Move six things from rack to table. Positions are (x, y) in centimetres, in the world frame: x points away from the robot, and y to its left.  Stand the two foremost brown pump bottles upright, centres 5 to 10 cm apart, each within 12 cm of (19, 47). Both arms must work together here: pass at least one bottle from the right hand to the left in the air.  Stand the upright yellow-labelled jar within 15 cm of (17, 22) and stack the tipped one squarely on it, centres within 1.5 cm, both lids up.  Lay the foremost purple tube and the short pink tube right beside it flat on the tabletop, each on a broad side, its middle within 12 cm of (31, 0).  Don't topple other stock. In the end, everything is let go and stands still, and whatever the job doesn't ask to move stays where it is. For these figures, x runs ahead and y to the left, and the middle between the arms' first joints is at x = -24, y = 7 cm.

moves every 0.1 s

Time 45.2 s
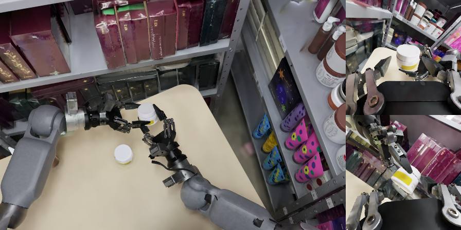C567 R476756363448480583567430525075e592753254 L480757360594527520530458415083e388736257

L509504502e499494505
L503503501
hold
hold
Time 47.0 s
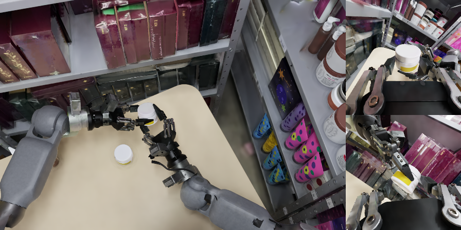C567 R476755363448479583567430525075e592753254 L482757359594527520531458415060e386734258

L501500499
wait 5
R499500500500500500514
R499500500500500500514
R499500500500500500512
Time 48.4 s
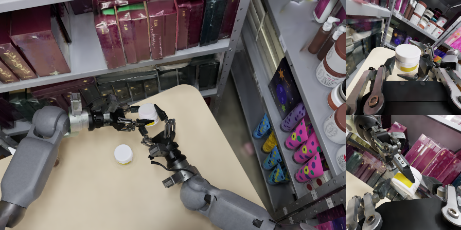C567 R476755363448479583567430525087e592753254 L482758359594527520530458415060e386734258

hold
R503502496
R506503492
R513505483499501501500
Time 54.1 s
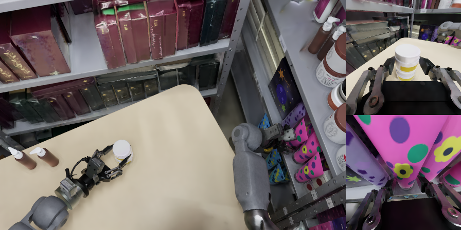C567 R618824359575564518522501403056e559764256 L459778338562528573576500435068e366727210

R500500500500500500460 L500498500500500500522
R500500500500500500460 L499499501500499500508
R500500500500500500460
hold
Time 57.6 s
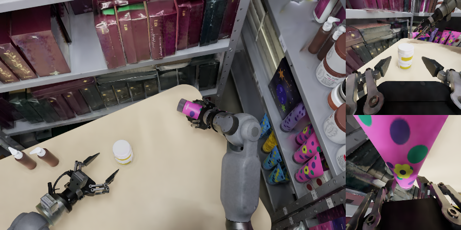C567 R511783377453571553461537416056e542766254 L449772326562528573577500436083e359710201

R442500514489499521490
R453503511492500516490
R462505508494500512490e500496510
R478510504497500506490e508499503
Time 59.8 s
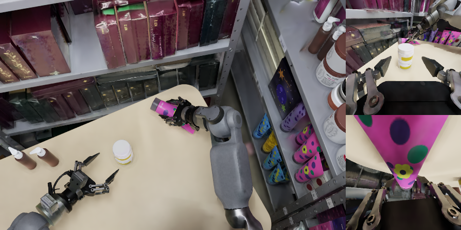C567 R489791380438565545455518412056e547764259 L449772326562528573577500436083e359710201

R500500500500500500518
R500500500500500500518
R500500500500500500516
R500501499500500500506
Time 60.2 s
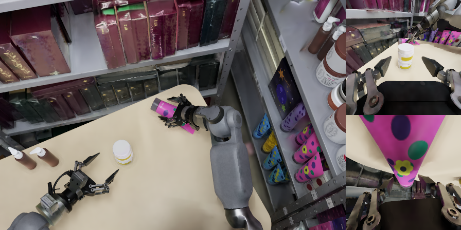C567 R489790380438564545455519412071e547764259 L449772326562528573577500436083e359710201

R500502499
R500502499
R500502499
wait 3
R501496499
R503491499
R507481498e523498504
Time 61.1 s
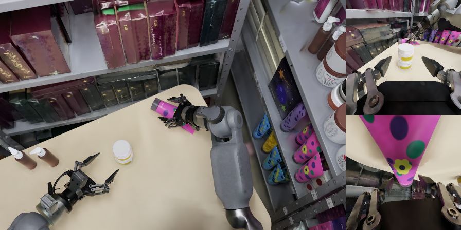C567 R489788379438564544455517412072e548764259 L449772326562528573577500436083e359710201

R511474498502501498500e531497504
R521475494508502491500
R523475488511502488500
R530485480514504483500e531506470
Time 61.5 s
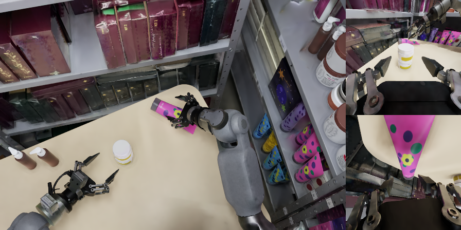C567 R498779377448566554455532417072e559765255 L449772326562528573577500436083e359710201

R535489478518505480500e532506459
R535496471519504478500
R535497470519505477500
R535498470518505476500
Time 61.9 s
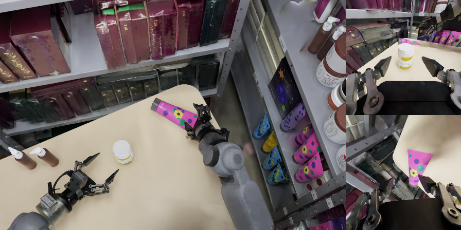C567 R515776369475561576464567435072e570766238 L449772326562528573577500436083e359710201

R533499471516505477500e510500446
R535502478512505475500e501501459
R534505483507506475500
R536505492503508474500
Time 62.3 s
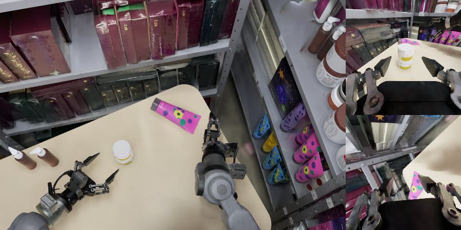C567 R531776361505552585488585449072e573766224 L449772326562528573577500436083e359710201

R537506497500508472500e491503503
R536506503499508472500e477507503
R536510502497510473500
R539512504495508473500
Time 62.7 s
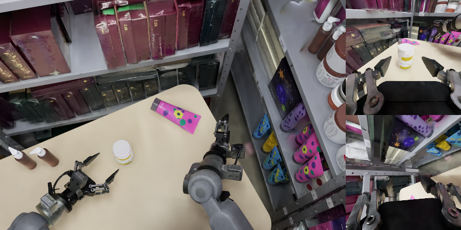C567 R548779362536545582517583447072e570767227 L449772326562528573577500436083e359710201

R539513506493506474500e490503510
R545518507488503475500e494501510
R546525506483502477500
R552524509481501477500
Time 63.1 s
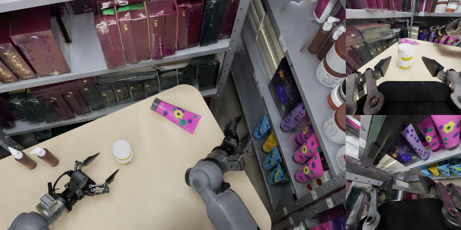C567 R565787364554544572542560432072e570767232 L449772326562528573577500436083e359710201

R552525511479500478500
R553525511479500478500e505496522
R553525511479500478500e499498520
R547525508481500481500
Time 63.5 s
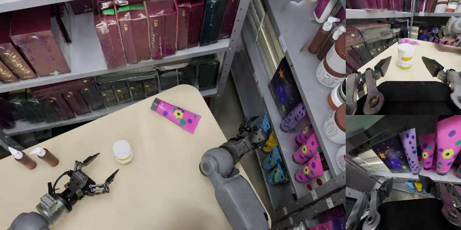C567 R585799367567545559556522420072e573765240 L449772326562528573577500436083e359710201

R541521508483500483500
R530513506488500488500e496499513
R520508505493501492500e491502507
R509505502497501497500
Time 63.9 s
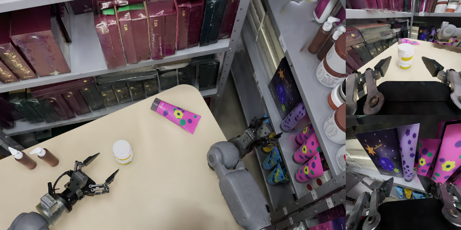C567 R596804369574543552557501418072e572764245 L449772326562528573577500436083e359710201

R503501501
R500497502
R500497502
R500497501
R500498501
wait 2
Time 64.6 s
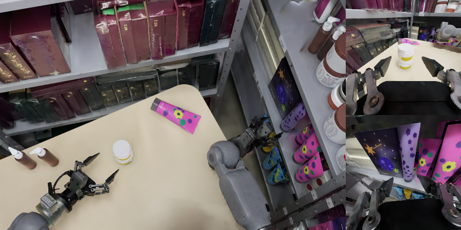C567 R596804369574543552557500418072e572764246 L449772326562528573577500436083e359710201

hold
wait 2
R505504502499501502486
R509508503497502504486
R518516507495504507490
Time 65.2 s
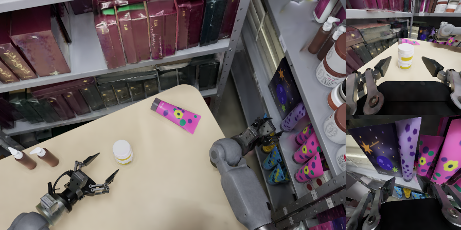C567 R598807370573547549556500417061e572764247 L449772326562528573577500436083e359710201

R525521510494505510500e493498516
R531524513494505510500e494496519
R532527513495505509500
R528524511496504505500
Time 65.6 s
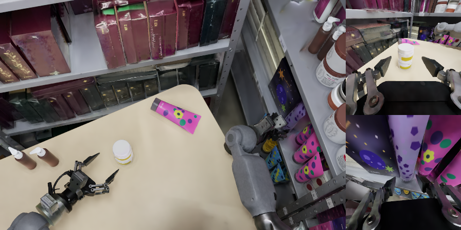C567 R609816375569560541551500414059e570763254 L449772326562528573577500436083e359710201

R526519510498503502500
R517514508
R514510505
R509507503
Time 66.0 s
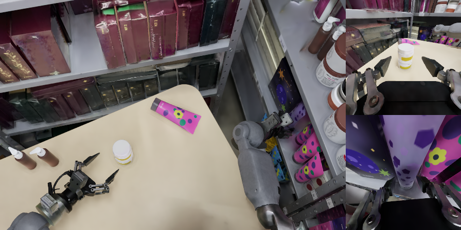C567 R615822378569561539550500413059e571761259 L449772326562528573577500436083e359710201

R506505502
R503503501
R502501500
hold
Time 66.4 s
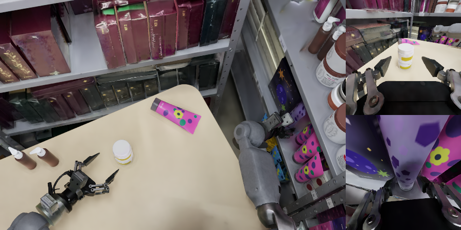C567 R616822379569561539549500413059e571760260 L449772326562528573577500436083e359710201

hold
R501500500500500501460
R501500500500500501460
R501500500500500500460
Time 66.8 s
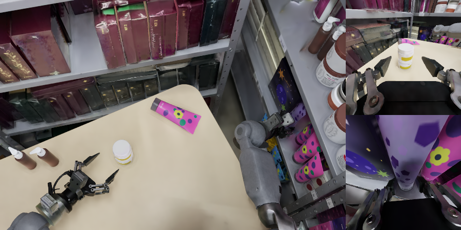C567 R616823379568562539549500413050e571760260 L449772326562528573577500436083e359710201

R500500500500500500460
R500500500500500500460
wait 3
R500499499
R497497497
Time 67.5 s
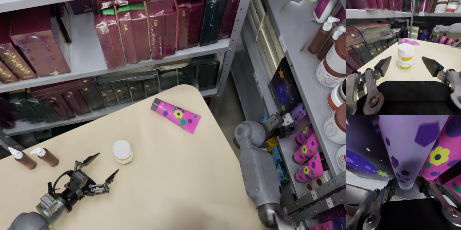C567 R616822378568562539549500413050e571760259 L449772326562528573577500436083e359710201

R494495496
R486491493
R479489490
R469485487501500502490
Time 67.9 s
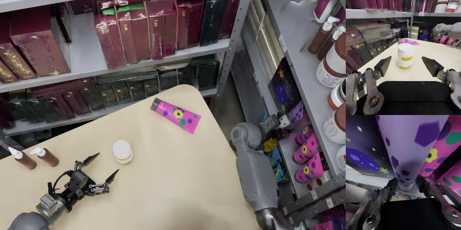C567 R611819374569562538549500413050e570762256 L449772326562528573577500436083e359710201

R464482486
R456476487504499508490
R451471486506499514490
R448463487510499521490
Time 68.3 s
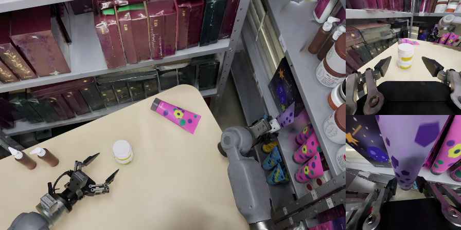C567 R593810368559569542549511413050e566765248 L449772326562528573577500436083e359710201

R445458489512498525490
R445455488514498528490
R445454488514499529490
R446454487513499529490
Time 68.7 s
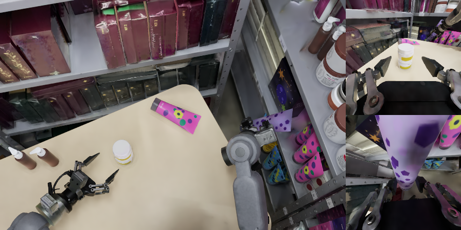C567 R569794364527578557540544420050e559769238 L449772326562528573577500436083e359710201

R444454487513499530490e496503478
R443461488511501530490e499502483
R445468489507502527490
R436482491502504529490
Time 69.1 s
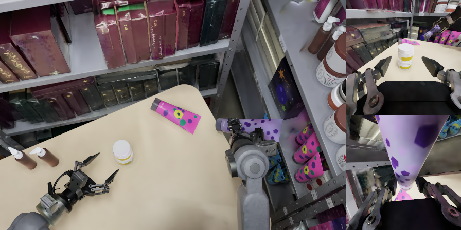C567 R545781359495575566514566426050e554770232 L449772326562528573577500436083e359710201

R430490492498506530490e474502499
R427498494494507531490e481500502
R427501495493506529490
R428504495493505528490
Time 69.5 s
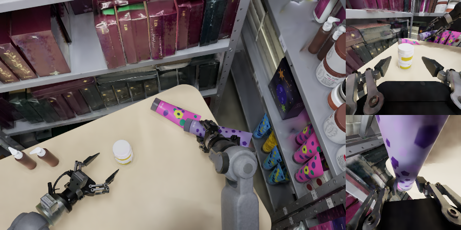C567 R517780357469572562479558422050e545770231 L449772326562528573577500436083e359710201

R431505495493505526490e503500497
R448510495494504519490e507500496
R460514495496502513490
R474515496497501507490
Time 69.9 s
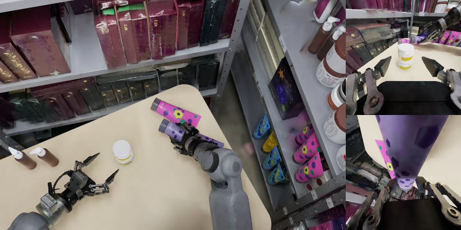C567 R497784356455567559461545420050e546770229 L449772326562528573577500436083e359710201

R482515496498500503490e512500497
R488513498e521500500
R492514498
R493509498
